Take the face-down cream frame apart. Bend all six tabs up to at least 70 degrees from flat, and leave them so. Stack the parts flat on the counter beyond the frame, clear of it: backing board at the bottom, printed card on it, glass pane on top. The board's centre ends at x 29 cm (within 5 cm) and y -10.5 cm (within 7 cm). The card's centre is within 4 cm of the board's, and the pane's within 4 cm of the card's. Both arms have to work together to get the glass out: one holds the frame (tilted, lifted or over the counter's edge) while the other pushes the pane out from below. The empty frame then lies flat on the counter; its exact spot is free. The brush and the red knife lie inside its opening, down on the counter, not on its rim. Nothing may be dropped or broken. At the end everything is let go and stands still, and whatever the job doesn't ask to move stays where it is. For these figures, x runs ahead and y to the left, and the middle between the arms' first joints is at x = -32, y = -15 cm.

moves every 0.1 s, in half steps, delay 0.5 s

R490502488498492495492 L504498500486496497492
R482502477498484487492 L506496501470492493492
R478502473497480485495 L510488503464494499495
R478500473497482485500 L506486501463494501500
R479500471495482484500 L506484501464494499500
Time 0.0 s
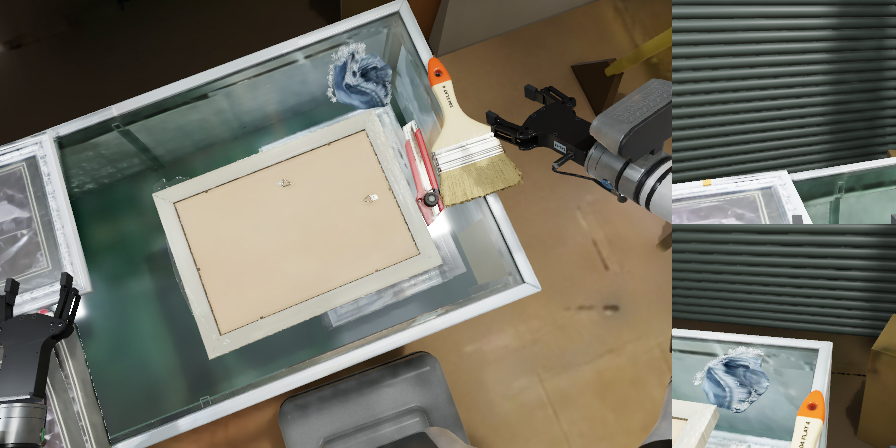C579 R555661325451558566582504557062e612658247 L405662265488529595599501512062e439675162

R479500471498480483500 L505482503466494500500
R480500474498480483500 L504482502467492499500
R480502474497480485500 L505482503465490498500
R480500474497480485500 L511480501466490496500
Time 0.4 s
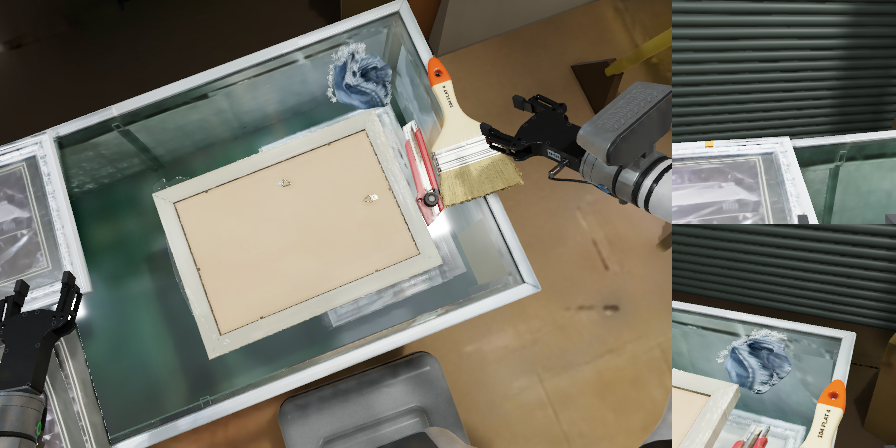C579 R552662320450563559575499566055e613654249 L407663264486549586598495518055e427667166

R478500473497482485500 L515478501469490495500e478388556
R478500473497482485500 L523476499472484492500e488390548
R478500473497482485500 L528470494475478492500
R479500471497480485500 L538468493476478490500
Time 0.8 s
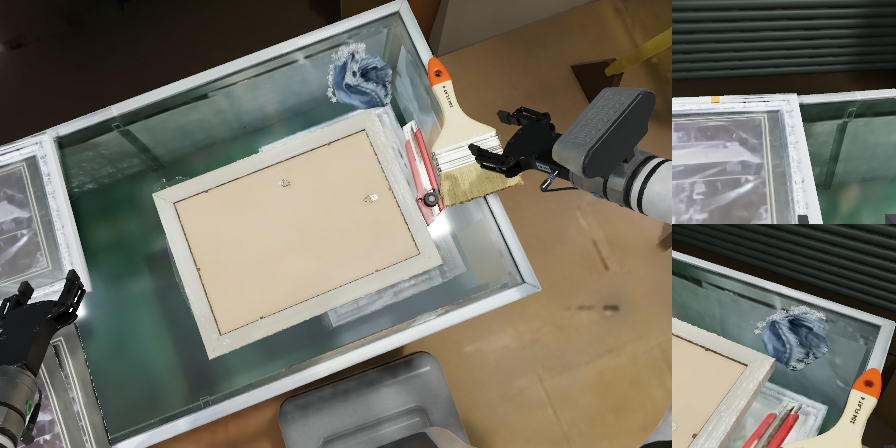C579 R547663314450570550565492576055e613648254 L409663264484570569596497526055e412648180

R479500471497480485500 L545470492479478489500e522420552
R478502473497480485500 L548474494480476487500e525424542
R478502473497480485500 L544474494481474488500
R479502471497482485500e491456518 L548480491481474488500
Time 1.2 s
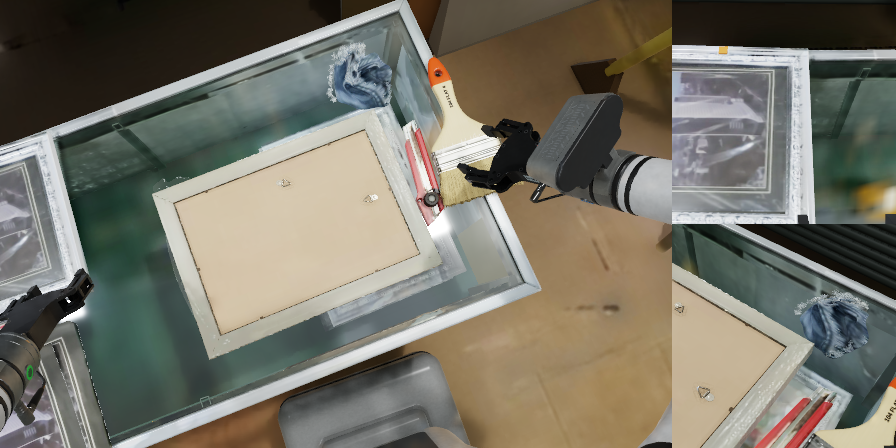C579 R543663308452577542553488584055e611642259 L413661262482585549592497538055e408628193

R477502470497482485500e491454518 L552488491482474486500
R478502473498482486500 L553494494486472488500
R476504472498480486500 L553500494488468489500
R477506470497480485500 L554508492491468491500
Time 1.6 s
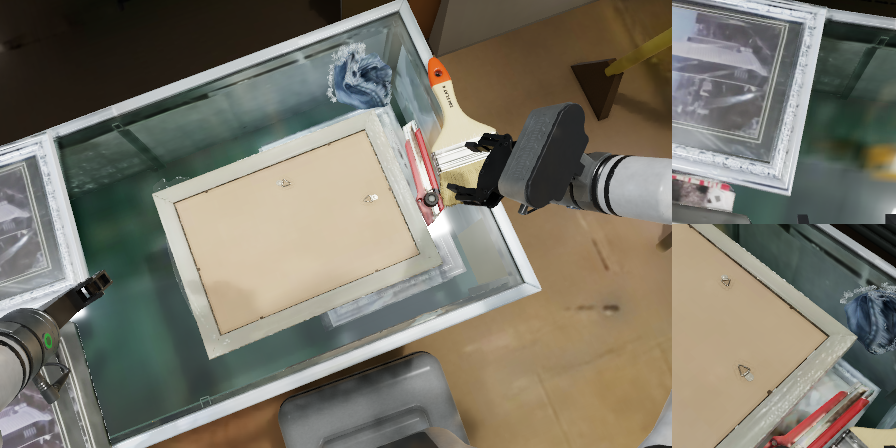C579 R538664302455583533539486591055e608636264 L422656260483594530583497555055e413613204

R475504469497480485500e473460517 L552514491493468492500
R474506468497480485500e471460517 L549522492497468494500e511492508
R475504471498482486500 L549526492499468493500e507492504
R474506468497480485500 L548524494501468494500
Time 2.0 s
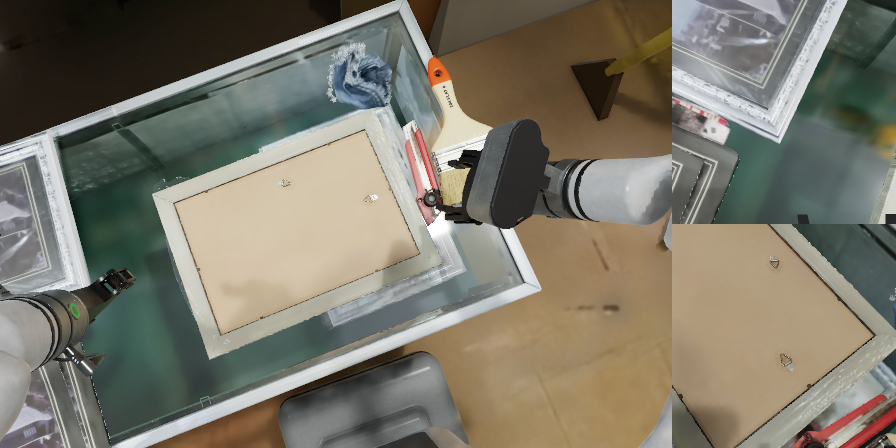C579 R534666296461589525525484596055e604629268 L431655258487598515568498573055e420606211

R473510466497480485500 L546524495500468496500
R473512466496480487500e460472513 L551528493498468495500
R471512465496480487500e460470508 L551528493498468495500e511488506
R474508468498482486500 L551528493498468495500e509480500
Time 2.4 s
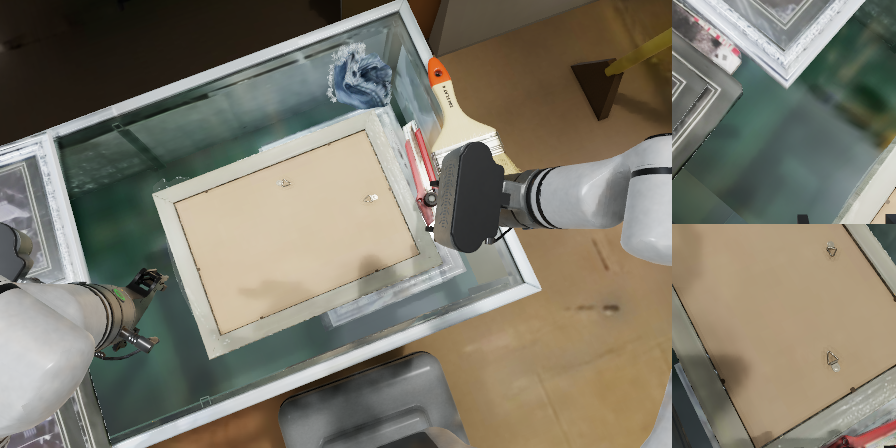C579 R529668289469593517510485598055e598622272 L442659256490599508546498589055e424604215

R470510466497480485500 L547522495501466494500
R472514463495480484500 L546524495501466494500
R472514463496480487500e446480504 L549528492498468495500
R482508477497488492500e475478500 L530516495499484497500e508488502
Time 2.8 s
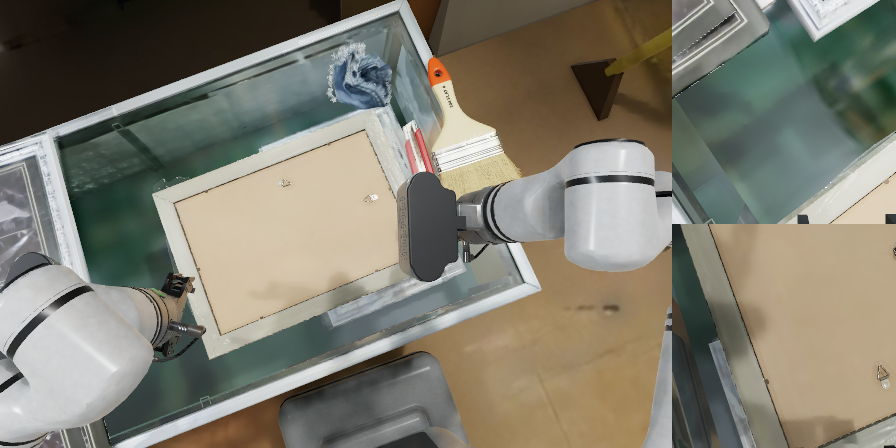C579 R525670282478597511494488599055e588618275 L451665254492600505520497598055e426605218

R482504482498490495500 L527514496499486497500e505484498
R483506480498488490500 L528512499502478496500
R482508477498488490500 L531516496500482496500
R490504486498492495500 L518510496499490497500
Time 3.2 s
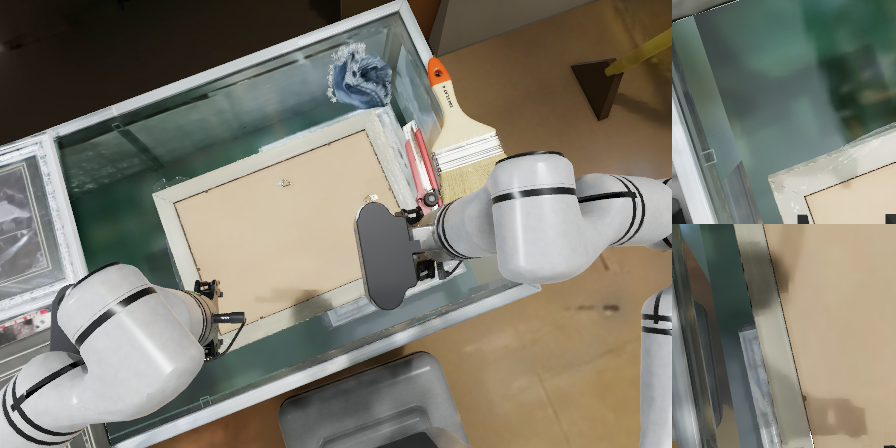C579 R520673276487599506480492598055e578615277 L461670253495600503492496600055e427604219

R492504489497494496500e488484496 L515508497498492499500
R492506489498494495500e488482496 L517508498501490498500
R491502491500494496500 L519508499501490498500
R491502491499494497500 L515508497499492497500
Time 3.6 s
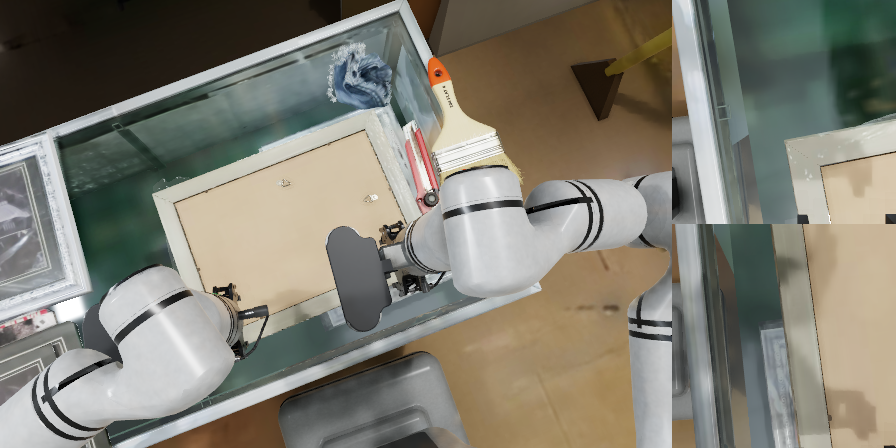C579 R516675271493600504471494596055e571612277 L466673252497600502477497597055e429603220

R492504489499494497500 L515508497499492497500
R492504489498496495500 L513508498498492499500e504488500
R494504490498496495500 L513508498498492499500e505486498
R497502494e493488496 L508500502
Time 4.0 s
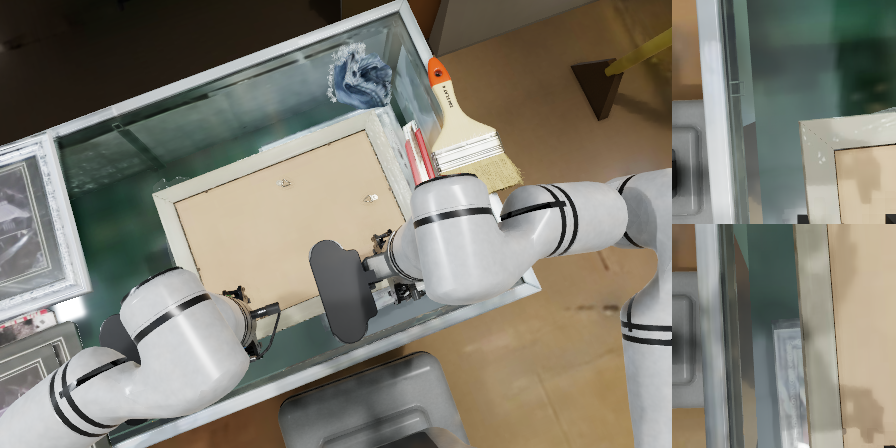C579 R514676269497600503466497594055e567610276 L470675251499600502468498595055e430603221

Re501488498
hold
hold
hold
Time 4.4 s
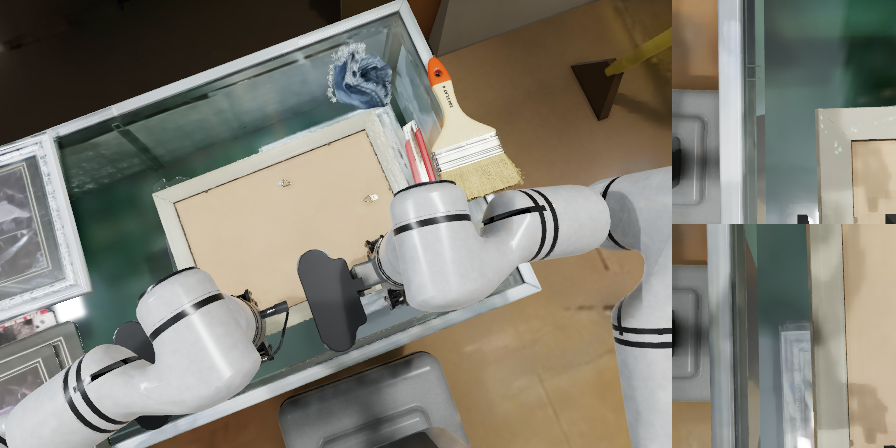C579 R513677267499600501463498593055e564609276 L473677250500600501462499593055e431603221

R498510499 L500510500
R498520499 L498520499
R499522497 L498522499
R501520498 L499520497
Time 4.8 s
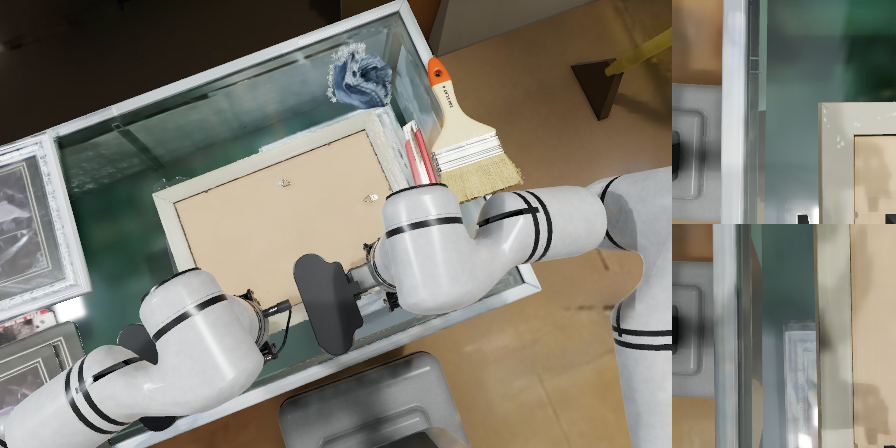C579 R513677267500600501463499593055e563609275 L473677251500600501462499592055e431603221

R500518500 L499518497
R500514500 L498514499e497494496
R499514497 L500514500e497492496
R501516498 L501510503
R501512498 L500508500
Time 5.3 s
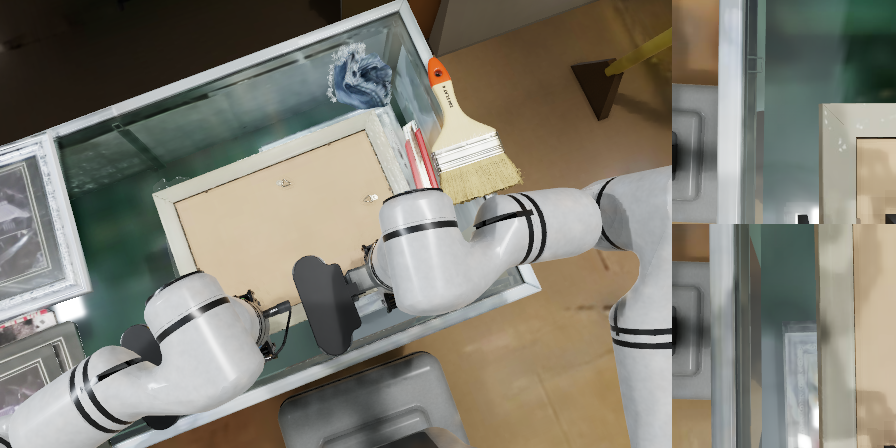C579 R512680267500600501462499593055e563610276 L473681251500600501462499592055e430604221

R500506500 L500504500
hold
hold
hold
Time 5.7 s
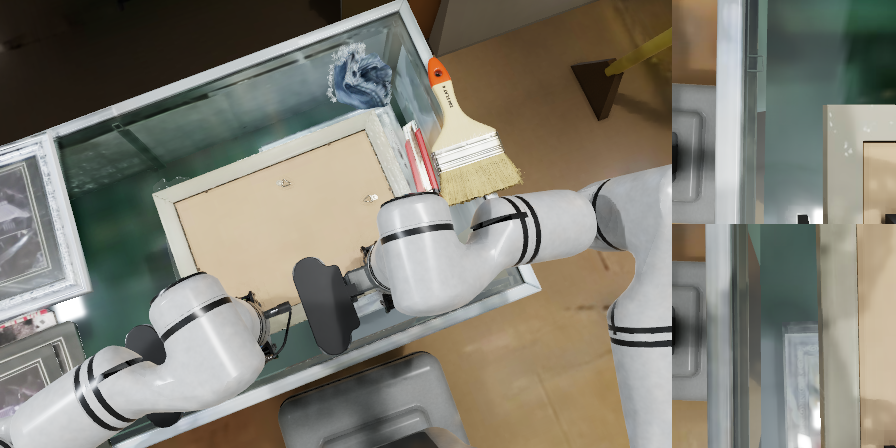C579 R512682267500600501463499593055e563611276 L473683250500600501462499592055e430604221

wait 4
R501502498500500500466 L500502500500500500466
R501502498500500500466 L500502500500500500466
R503502495498498499478 L501502494498500499479
R501502498500500500493 L499502497500500500493
R501502498500500500493 L499502497500500500493
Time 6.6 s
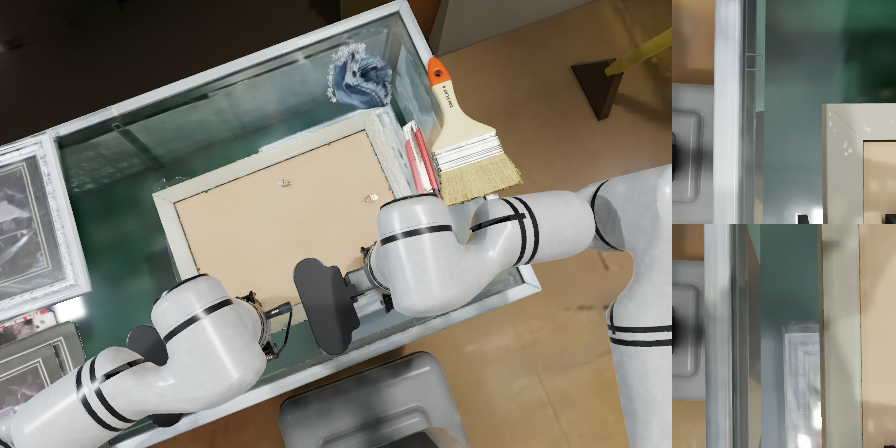C579 R512683267500600501463499593055e563612276 L473684250500600501462499592055e430604221

R501500498498500499493 L499502497500500500493
hold
hold
hold
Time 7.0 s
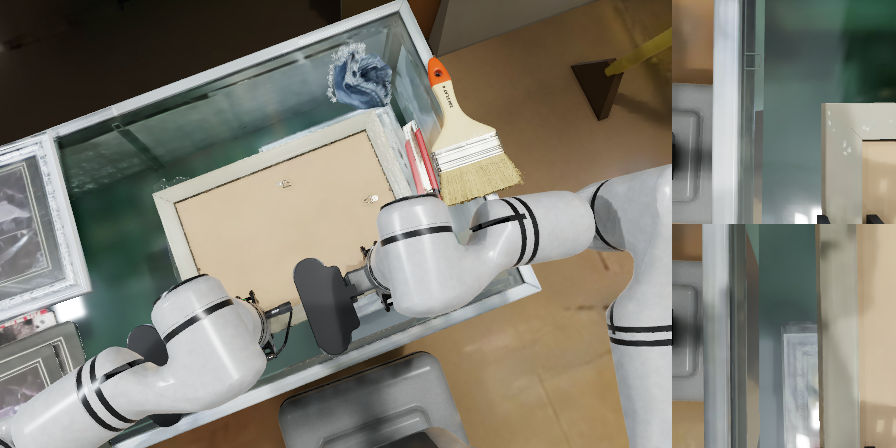C579 R512683267500600502462498593029e564612276 L473684251500600502462498592029e429604221

hold
hold
hold
R477502479500504500490 L473502486498506499490
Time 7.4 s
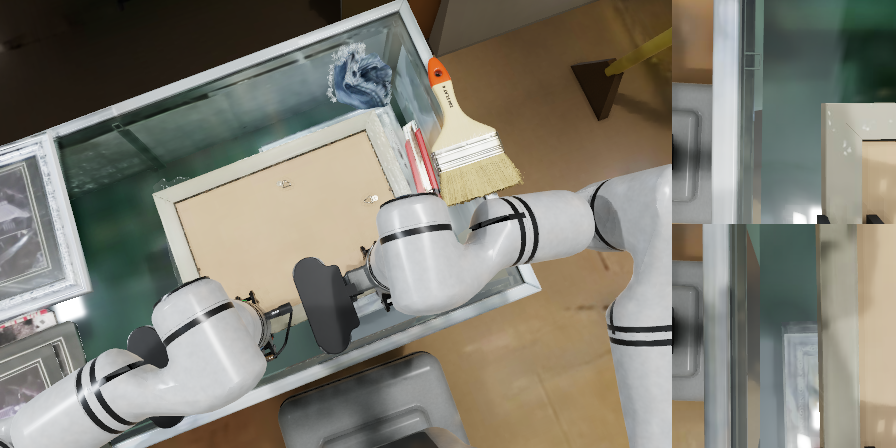C579 R512683267500600501462499593029e563612276 L473684251500600502462498592029e429604220

R455502461500508500490 L449502473498510499490
R462502469502504501504 L456502477
R464502470502504501500 L458502476499504502490
R460500468500506500490 L456502477499506502490
R458500469499504502490 L454502476497504501490
R474502480499502502504 L470502484
R479502484 L475502487499502502490
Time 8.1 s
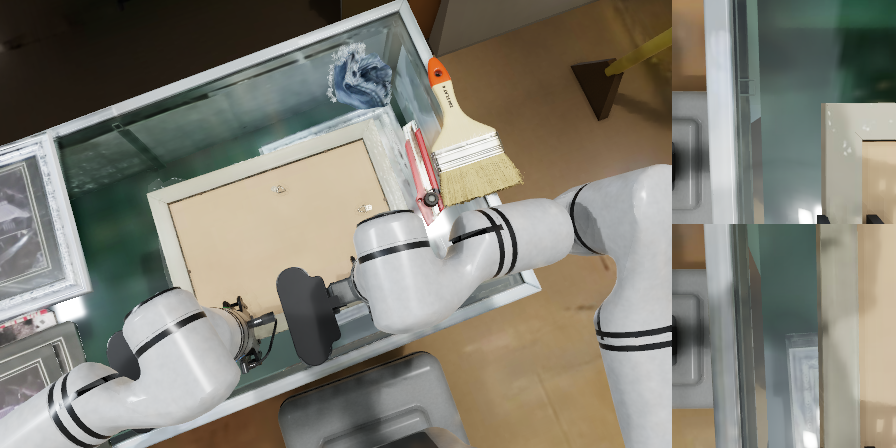C579 R507683262500600502467498594029e557612274 L467684248501600502466499594029e424604216

R500500500500500500490 L500500500500500500490
R500500500 L500500500500500500490
R502500501500500500504 L511500506
L509500505
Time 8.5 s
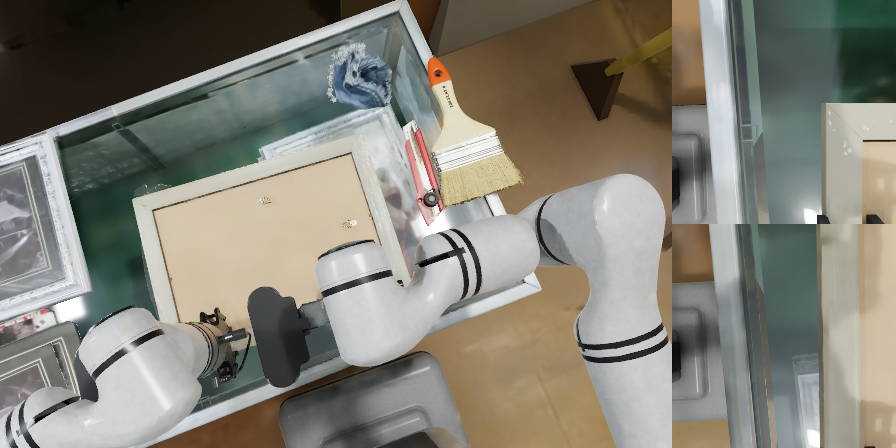C579 R501683257501600502471499596029e551611272 L461684245500600502470499595029e420604211

R500500500500500500490 L507500504e503500504
L507500504
R498500499500500500504 L507500504
R498498499508500502500 L507500504509500500490
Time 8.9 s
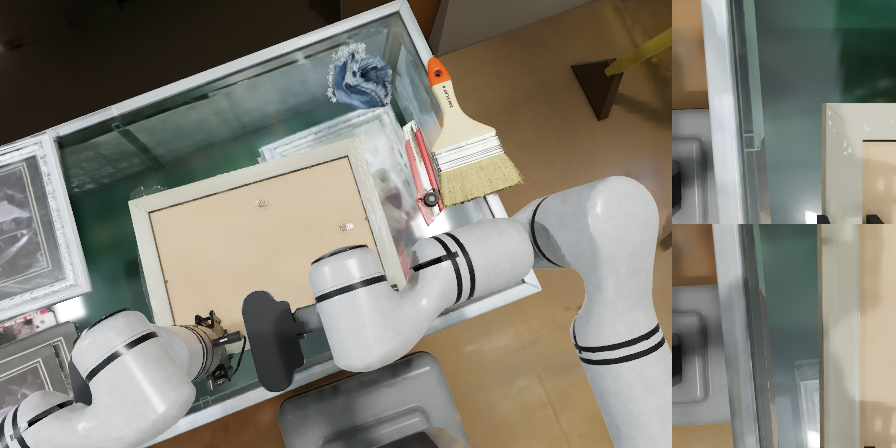C579 R500683256500600501471499596028e550611272 L459684244500600501470499595029e419604210

R500498500518500505490 L507498504519502503490
R498496499521498507490 L505496503522502505490
R496496503521498507490 L503496504522502505490
R495496502512498506504 L502496505514502503490
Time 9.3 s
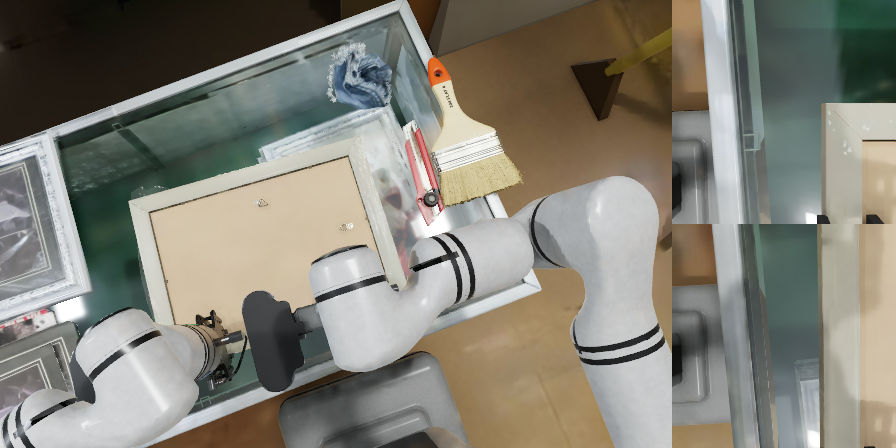C579 R500683256500600501471499596028e549611272 L460684244499600501470499596029e419604210

R494496503505498503500 L502496505
R495498504503500504490 L502496505
R494498503 L502496505
R495496504 L502496505
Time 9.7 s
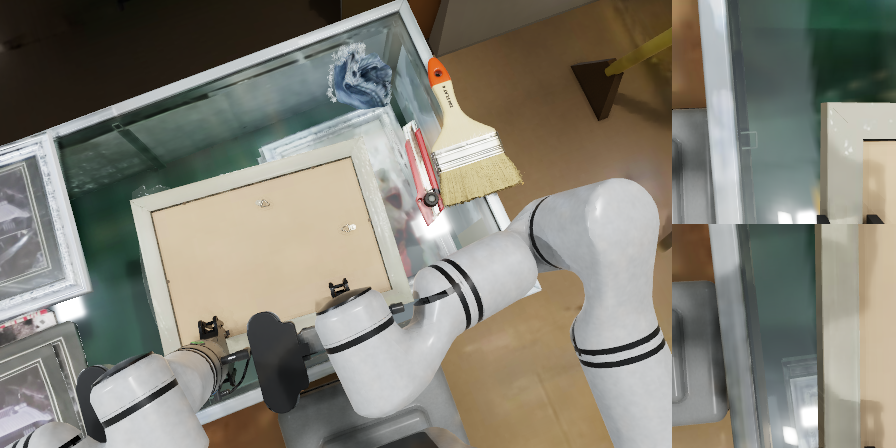C579 R501683256498599512472488595029e549609271 L460684244496599512471487595029e418602208

R495496504 L502496505
R495496504 L501498503
R495496504502500501507 L501498503
R495496504 L501496503
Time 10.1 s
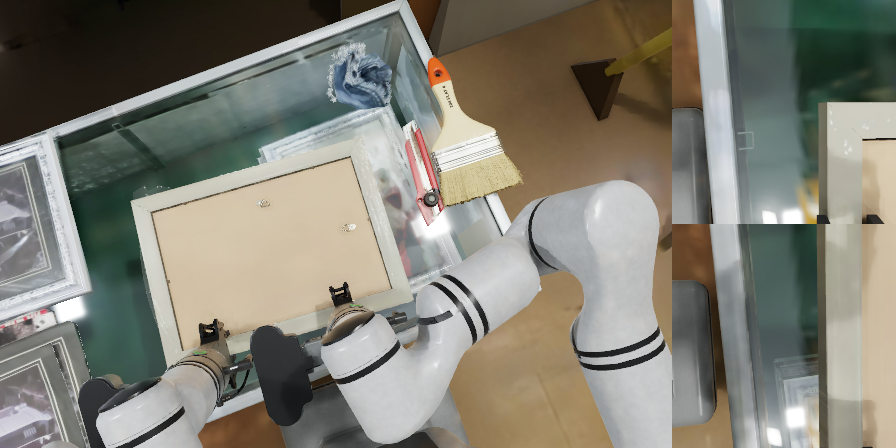C579 R501683256497599516472484595025e548609271 L460684244495599516471484594029e417602207

R495498504 L501498503
R495498504 L501498503
R496498503 L503498504
R496498503
R496498503
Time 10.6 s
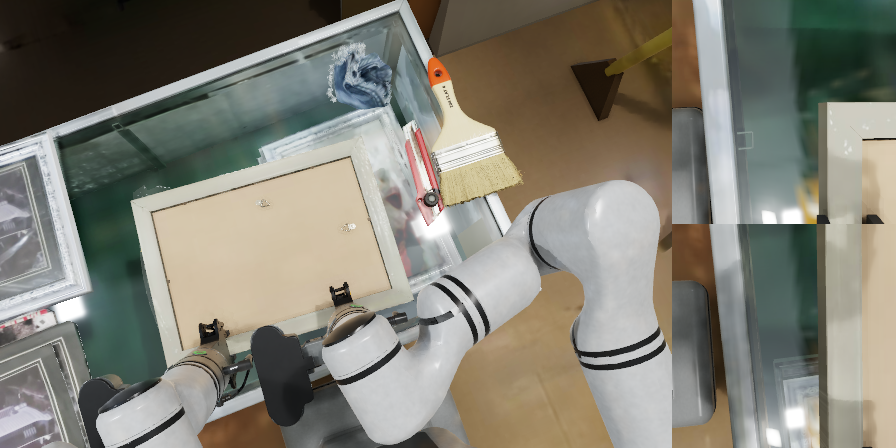C579 R501683256497599516472484595025e548608271 L460684244496599516471483594029e417601207

R496498503
R496498503
R496498503
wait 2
R497498501499500502518 L502498501500500500514
R497498501499500502518 L502498501500500500514
R502500501500500500512 L498498499500500500510
R504500500 L496500495
R506502501491500495500 L496504495489500499500
R506504501483500493500 L493506496481500497500
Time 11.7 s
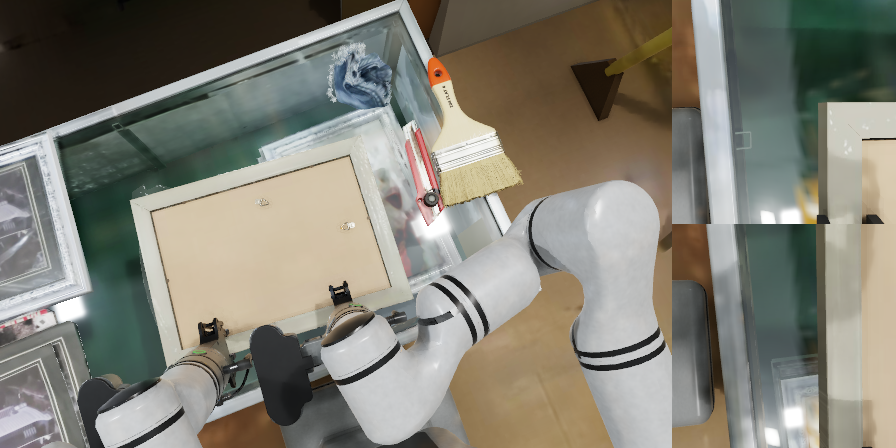C579 R500683256496599516472483594027e548608271 L460683245496599517471483594030e417601207

R507506504479504493500 L494508499478498495500e509502514
R508506502477504492500 L495508497478498495500e511504517
R507504499487504495500 L496504498488498496500
R506504497 L497504494494498499500
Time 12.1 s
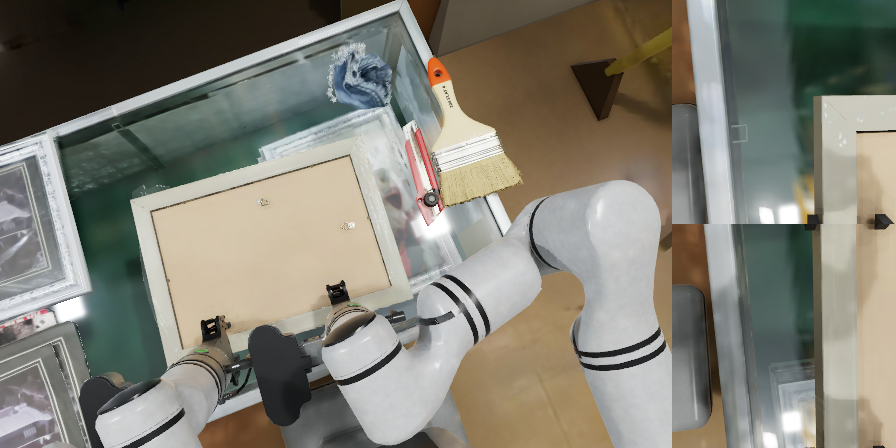C579 R500682256496599516471484594041e548608271 L461683245497599516472483595041e418601207

R505504494 L496504491
R505502494 L495504493
R505502496 L495504493
R505502496 L495504493
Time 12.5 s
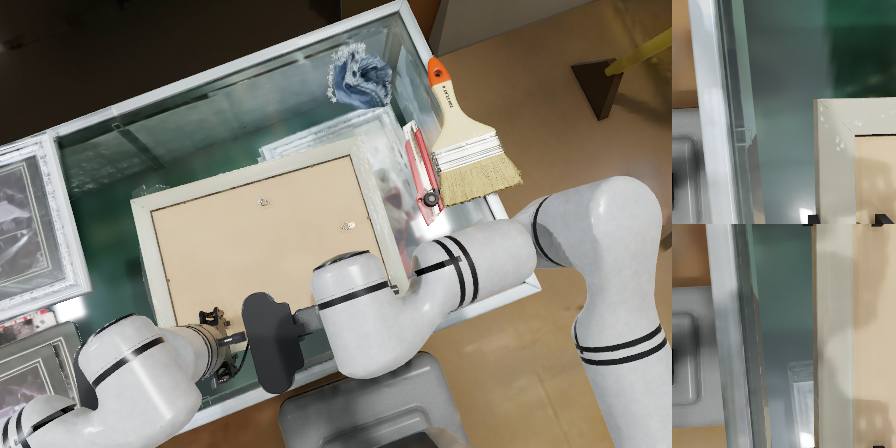C579 R500683257499600503471497596041e550610272 L461684246500600504472496596041e419602210

R505502496 L495504493
R506502497 L495504493
R506502497 L495504493
R505502496 L495504493
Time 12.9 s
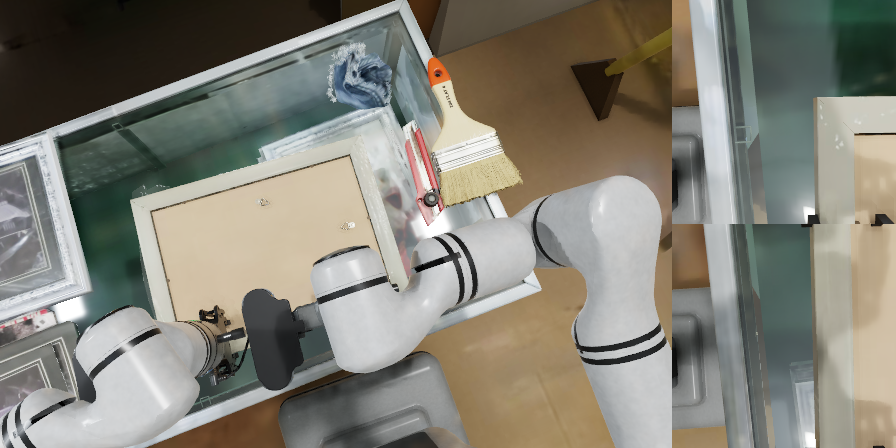C579 R500683257499600502472497596041e550611272 L461684246501600503472498596041e420603210

R505502496 L497504494
R504502497 L497502494
R504502497 L495504493
R505502496 L495504493
R506502497 L497502494
R506502497 L497502494
R505502496 L495504493
R504502497 L495504493
R505502498 L497504494
R506502497 L497504494
R505502496 L495502493
R504502497 L495502493
R504502497 L497504494
R505502498 L497504494
R506502497 L495502493
R505502496498500499480 L495502493499500502480
R504502497498500499480 L497504494499498502480
R505502498498500499487 L496504495497498501487
R505502498498500499493 L495502497499500502493
R505502498498500499493 L495502497499500502493
R505502498498500499493 L495502497499500502493
R505502498 L495502497
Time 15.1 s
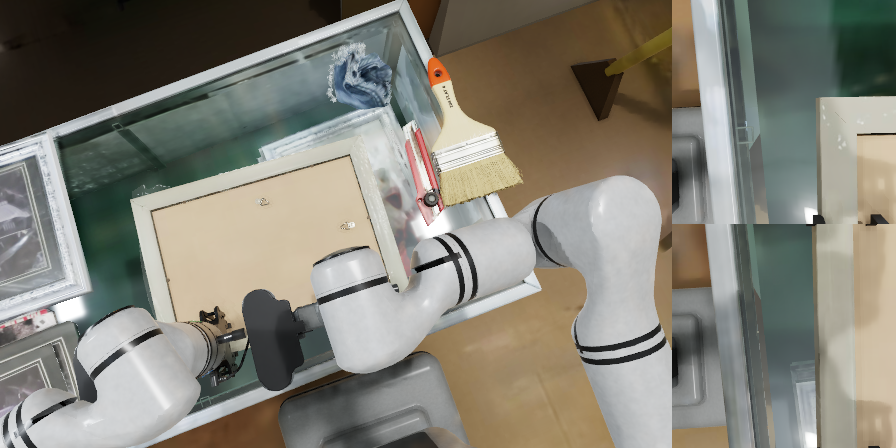C579 R500683257499600502472498596028e550611272 L461684245500600502472498596028e420603211

R504502497 L496502495
R504502497 L496502495
L495502497
L495502497
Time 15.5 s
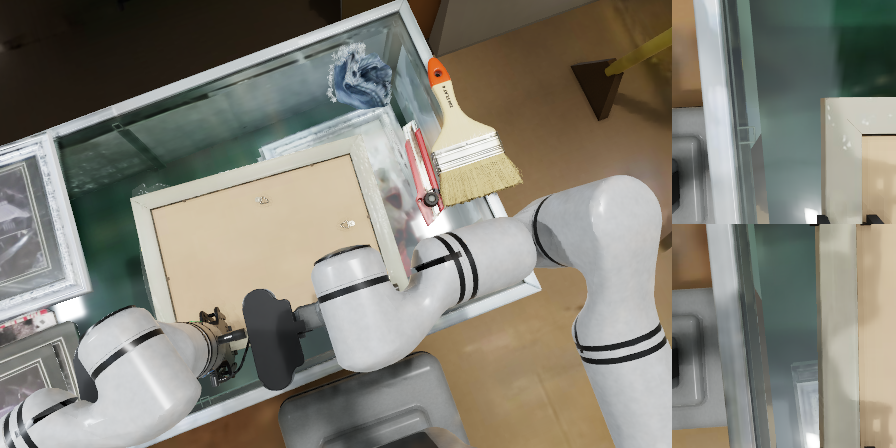C579 R500683257499600502472498596029e550611272 L461684245500600502472498596029e420603211

L495502497
L495502497
L496502495
R504500497512500502490 L496500495512500504490
R504498497524500506490 L495498497523500508490
R502496501530498507504 L495498497528500510490
R501496503532498508500 L494496499530500511490
R501498503519496503500 L494498499517502507490
R500498500506496501500 L495498497505502503504
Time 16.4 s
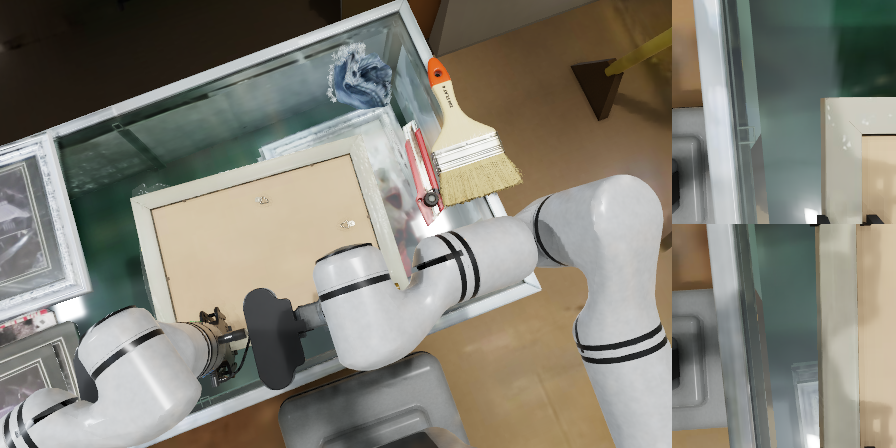C579 R500683257498600503472497596029e550611272 L461684245500600504472496596029e420602210

hold
hold
hold
hold
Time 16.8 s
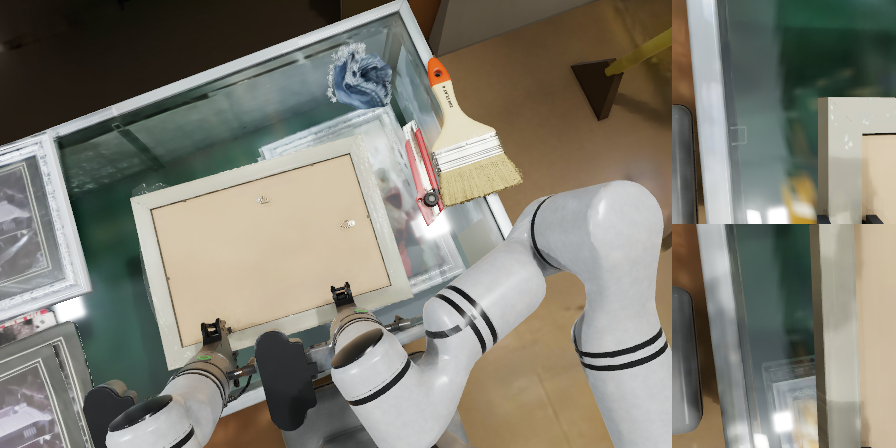C579 R501683256494598521473478594023e548608271 L461683245494597522472478593024e418599206

R499498502500500500520 L498500499500500500521
R499498502500500500520 L498500499500500500521
R499498502500500500512 L500498500500500500513
R500498500
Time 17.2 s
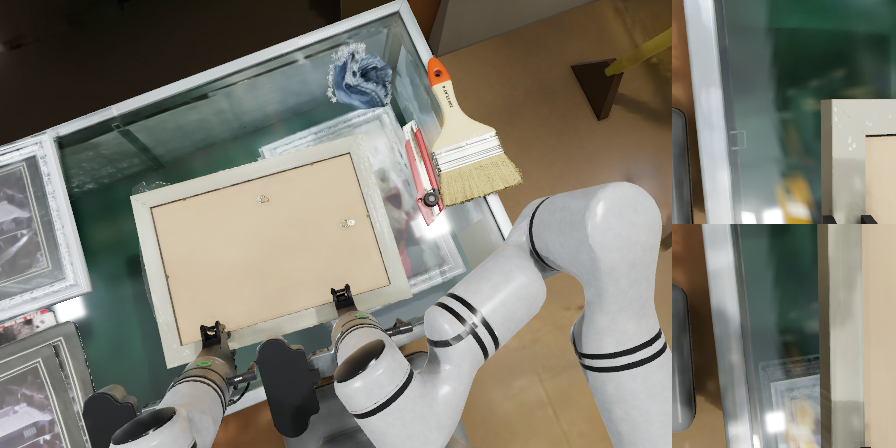C579 R501683256493597523473476593023e548607270 L460683245494597523473476593021e417599205

R499500497488500496500 L501500498487500495500
R499502497475500492500 L499504497475500492500e508502511
R501506498469504491500 L501506498471496491500e511506522
R502506496468504492500 L505504498471496491500
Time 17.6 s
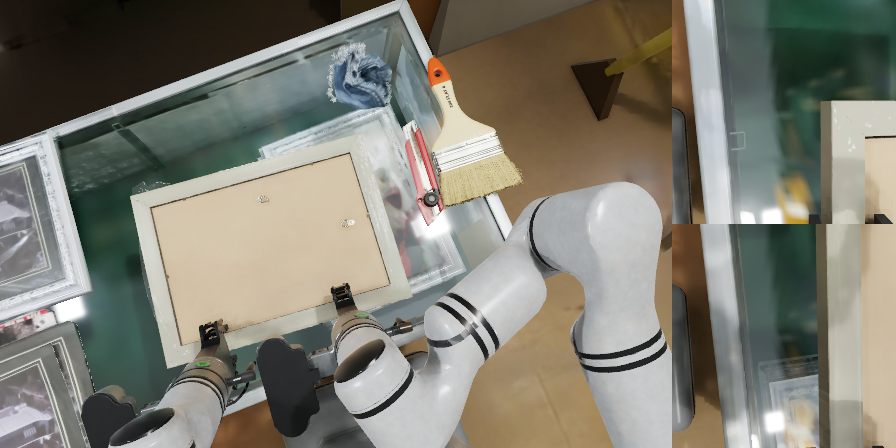C579 R501683257493597523473476593041e548607271 L460683245493597523473476593040e417599205

R502504496482502495500 L507504499483498493500
R501502498494502499500 L503502499495500497500
R500502496 L502502496
L502502496
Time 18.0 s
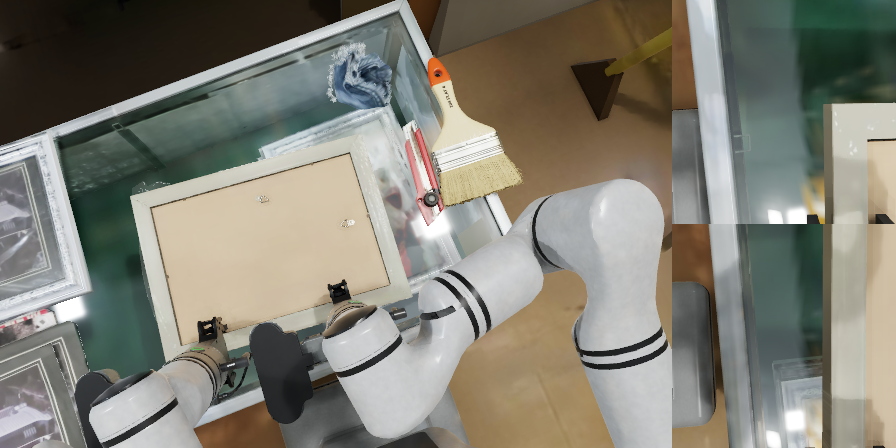C579 R500683256497599512471487595041e549608271 L460684244497599512473487595041e418599206

L502502496
L502504496
L502504496
L502502496
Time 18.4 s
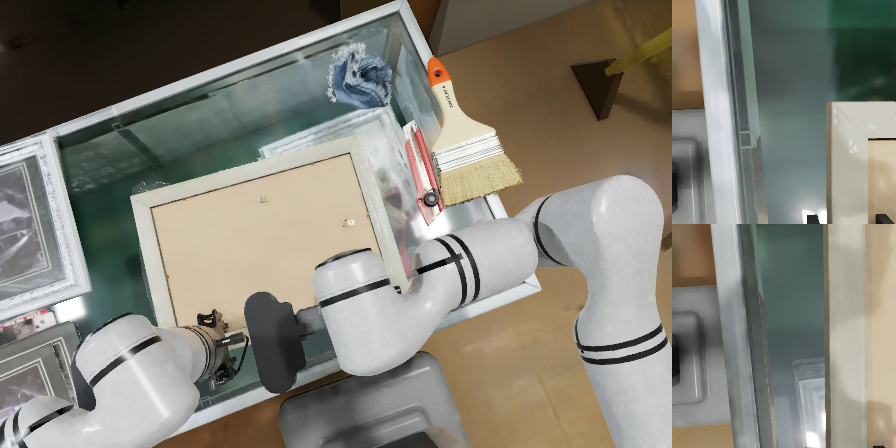C579 R501683256500600502471498596041e550611272 L460684245500600503472497596041e419601209

L502502496
L502502496
L502502496
L502502496
L502502496
L502502496
R501500498500500500479 L502502496498500499478
R501500498500500500479 L502502496498500499478
R500500500500500500487 L502502496498500499487
R500500500500500500493 L501502498500500500493
R500500500501500498493 L501502498499500502493
R500500500501500498493 L501502498500500500493
hold
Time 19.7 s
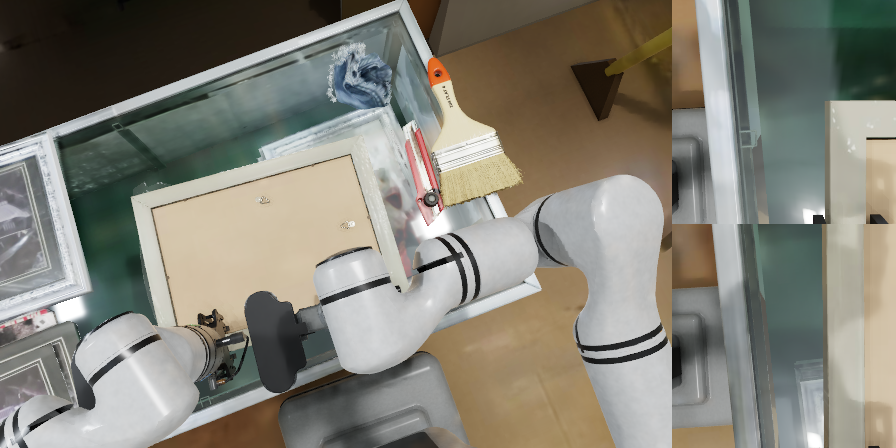C579 R501683256500600501472499596031e550611272 L460684245500600502472498596031e420601209

hold
hold
hold
R500498500513500505490 L500500500512500504490
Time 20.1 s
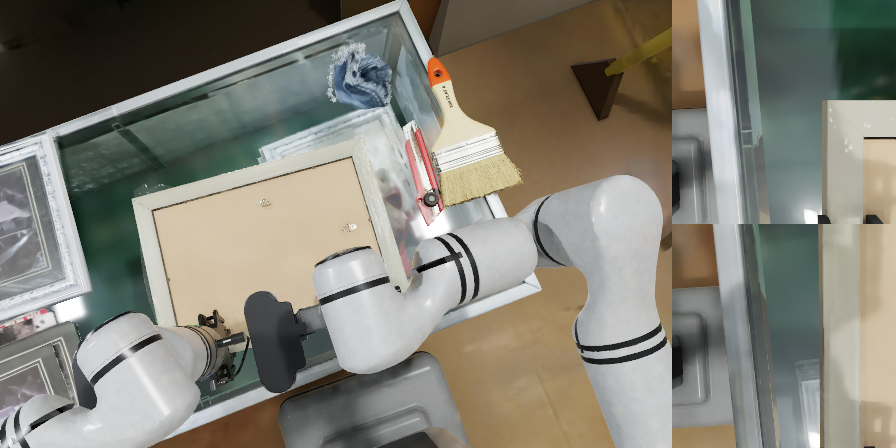C579 R501683256500600501472499596028e550611272 L460684244500600502472498596028e420601209

R500498500525500508490 L500498500523500508490
R501496503531496509490 L498496499529502509490
R498494504531496509490 L498496499531502509490
R498494504520498506490 L498496499518502505504
R498496504508498502504 L499496502505502503500
R499496506 L498498504
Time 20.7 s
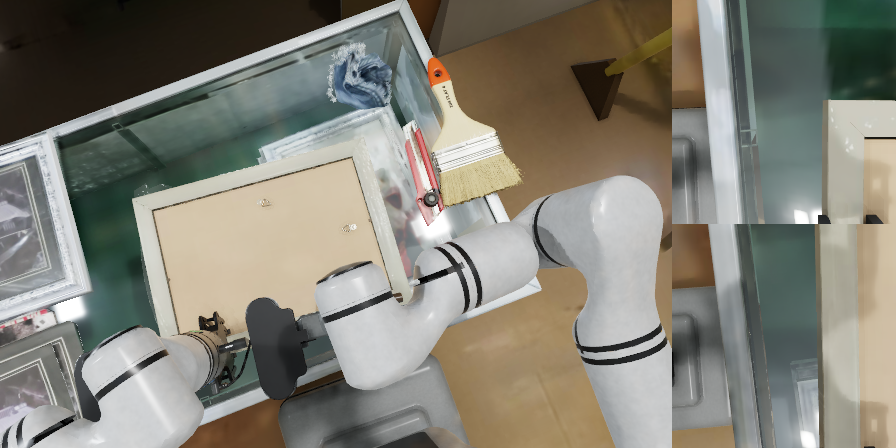C579 R501683256497600509473490596028e549610272 L461684244497599510471490595028e419600208

R499496506 L498498504
R499496506 L497498505
R500498504 L497496505
R500498504 L497496505
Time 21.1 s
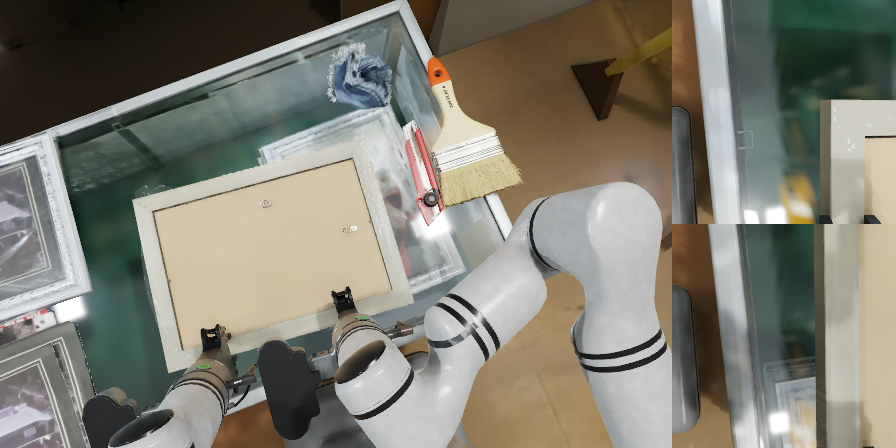C579 R501683255493597522473477594027e548607270 L461684244494597522472477593025e417597204

R498498504 L498498504
R498496504 L498498504
R500496504 L497496505
R500498504 L497496505
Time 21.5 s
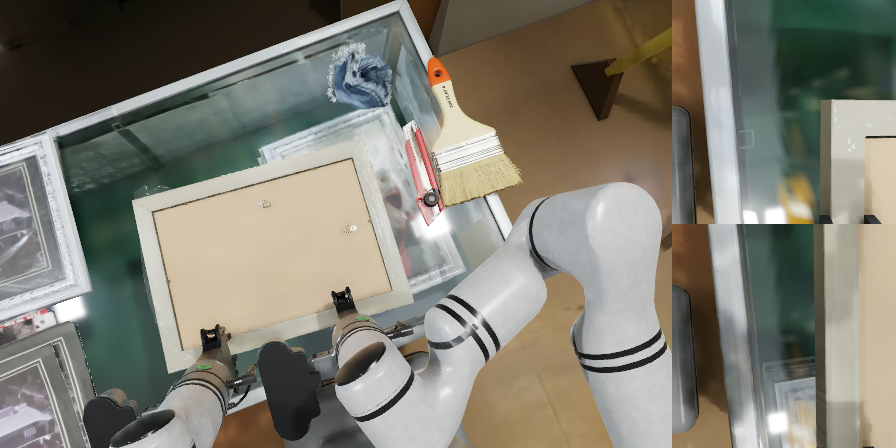C579 R501683255493597522473477593027e548607270 L461684244494597522472477593025e418597204

R500498504 L498498504
R500498504 L498498504
R500498504 L497498505
R498498504 L497496505
R498498504 L498496504
R498498504 L498498504
R498498504 L498498504
R498498504 L498498504
R498498504 L498498504
R498498504 L498498504
L498498504
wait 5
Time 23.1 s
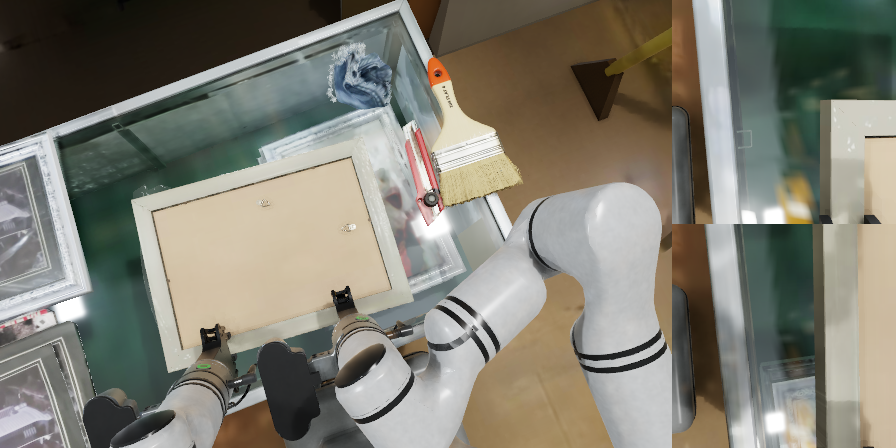C579 R501683256493597523473476593027e548607270 L461684244494597523472476593025e418597204

R500498500500500500520 L500498500500502500517
R500498500500500500520 L500498500500500500517
R501498498498500499513 L500498500500498500512
L500498500
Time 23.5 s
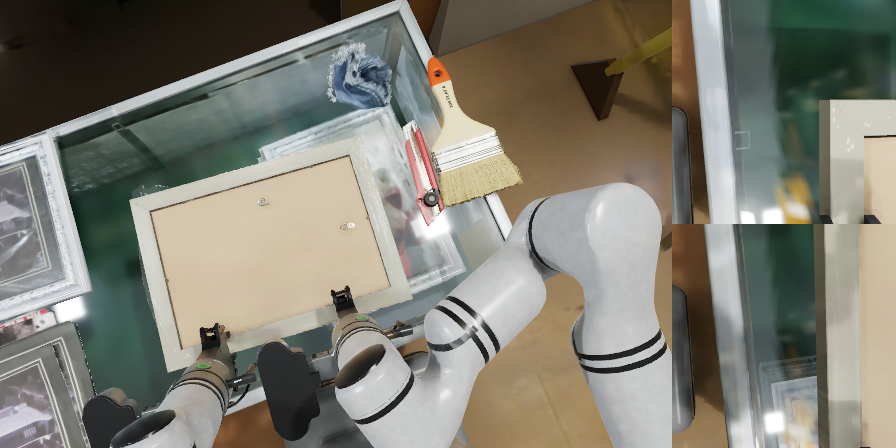C579 R501683256493597523473476593022e547607270 L460684244494597523472476593025e418597204

R502502496487500495500 L502500501488500496500
R502506496475498492500 L502504501475500492500e506502510
R501508498471504491500 L501506503472498490500e510508519
R502508496468504492500 L503504504472496490500
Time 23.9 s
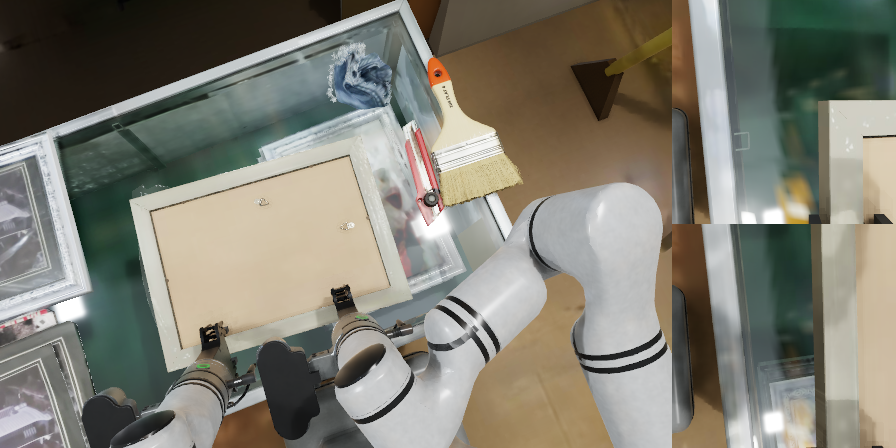C579 R501682256493597523473476593040e548607270 L460683244493597523472476593040e418597205

R502506496480502494500 L504504502483496493500
R503504495492504498500 L506502501495498497500
R502502492 L504504497
R501502494 L504504497
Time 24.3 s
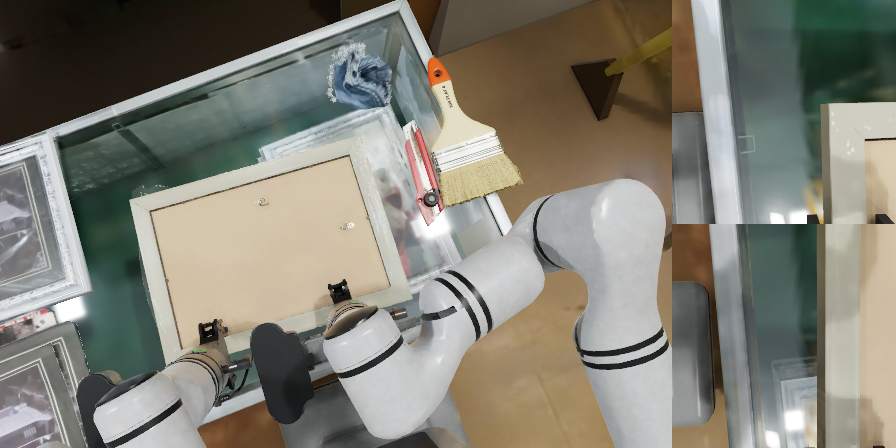C579 R500683257497599513471487595041e549608271 L460684244496599512473488596041e419597206

R500502496 L504504497
R500502496 L501504498
R500502496 L501504498
R500502496 L502504496
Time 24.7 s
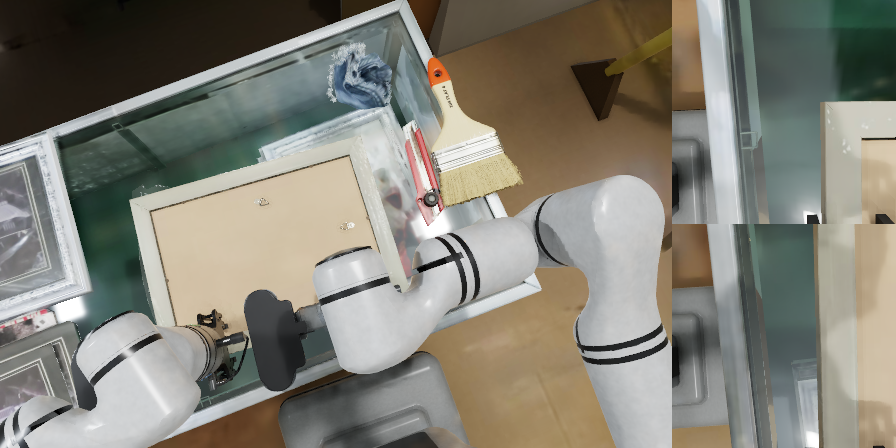C579 R501683257500600502472498596041e550610272 L460684244500600502472498596041e420599209

R501502494 L502504496
R500502496 L503502499
R500502496 L503502499
R500502496 L502504496
R500502496 L502504496
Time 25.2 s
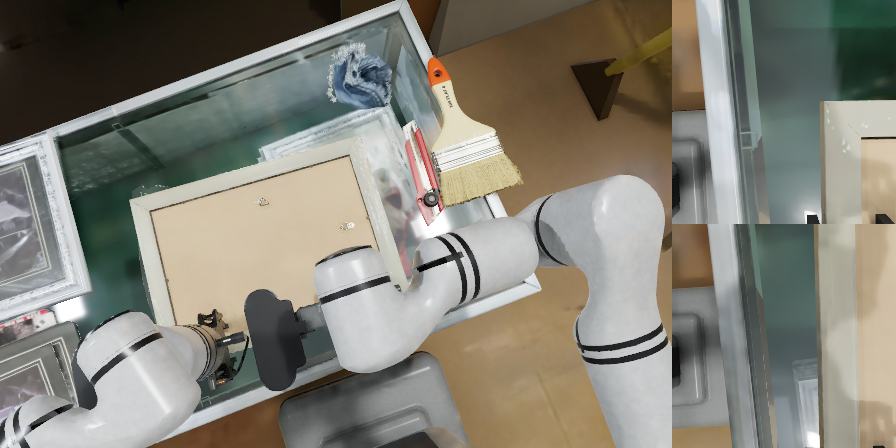C579 R501683257500600502472498596041e550610272 L460684244500600502472498596042e420599209

R500502496 L501504498
R500502496 L501502498
R500500496 L501502498
R502500496500498500479 L502504496498498499478
R502500496500498500479 L502504496498498499478
R501500498500500500487 L502502496500500500487
R500500500500500500495 L502502501
R500500500500500500495
R500500500500500500495
